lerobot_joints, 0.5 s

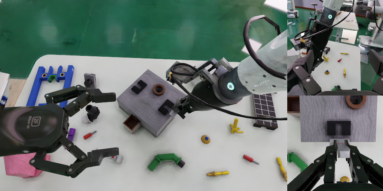R joints 107 -61 -68 82 -107 -78 88, 484 -91 129, 25 29 -93, 76 -65 0, 14. L joints -62 35 16 -74 42 85 -11, 342 49 375, 15 -98 -14, -98 -17 11, 95. Camera 238 -3 651, 49 4 -87, 2 -100 -3
{"right_j1.pos": 107.0, "right_j2.pos": -60.6, "right_j3.pos": -68.0, "right_j4.pos": 82.3, "right_j5.pos": -107.5, "right_j6.pos": -78.5, "right_j7.pos": 88.3, "right_grip.pos": 15, "left_j1.pos": -61.7, "left_j2.pos": 35.1, "left_j3.pos": 16.1, "left_j4.pos": -74.2, "left_j5.pos": 42.3, "left_j6.pos": 85.0, "left_j7.pos": -11.5, "left_grip.pos": 100}

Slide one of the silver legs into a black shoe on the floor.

{"right_j1.pos": 106.2, "right_j2.pos": -61.3, "right_j3.pos": -68.3, "right_j4.pos": 81.2, "right_j5.pos": -108.3, "right_j6.pos": -77.4, "right_j7.pos": 87.9, "right_grip.pos": 0, "left_j1.pos": -61.7, "left_j2.pos": 35.1, "left_j3.pos": 16.1, "left_j4.pos": -74.2, "left_j5.pos": 42.3, "left_j6.pos": 85.0, "left_j7.pos": -11.5, "left_grip.pos": 100}
